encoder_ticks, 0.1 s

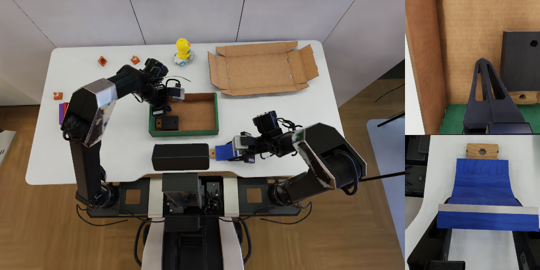R joints 22 96 -17 -10 47 -62, 147 -140 21, -3 76 -65, 100 5 1, 54. L joints -30 123 -87 43 -18 57, 316 89 33, 1 -34 -94, -100 -1 -1, 0. Camera -48 -36 820, 31 0 -95, -1 -100 0
2303,3138,1859,1930,2585,1341,54,1702,3443,1063,2537,1844,2696,0

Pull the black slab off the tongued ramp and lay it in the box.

2303,3138,1859,1930,2585,1341,13,1696,3440,1099,2507,1845,2691,0
